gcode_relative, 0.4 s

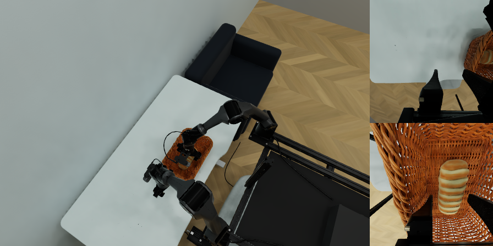R 295 -1 58, -3 -4 -100, 100 0 -3, 80. L 302 236 143, -2 1 -100, 0 -100 -1, 61. Camera 70 439 1280, 25 -43 -86, -86 -50 0

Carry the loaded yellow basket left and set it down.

T1 G91 G1 X-11.2 Y-6.8 Z40.6 A0.0 B0.0 C0.0 S79.9
T2 G91 G1 X0.3 Y-19.3 Z-3.4 A-2.9 B-0.1 C0.0 S61.8
